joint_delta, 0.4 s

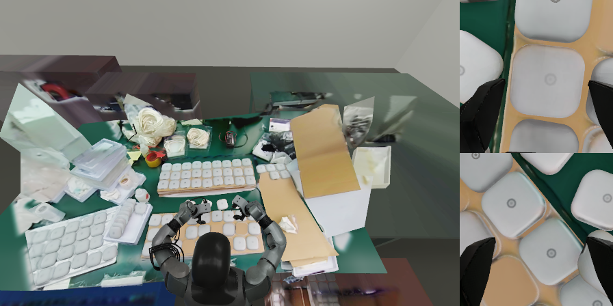R joints -78 -47 45 10 40 67 45, 341 -81 68, 19 45 -87, 83 -55 -10, 74. L joints -67 54 -48 5 -14 46 -66, 318 116 33, 9 -43 -90, -98 -21 0, 70. Camera -48 -43 1029, 65 3 -76, 5 -100 1

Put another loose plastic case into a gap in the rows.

R477522477580504558465501 L458493521488482614512507
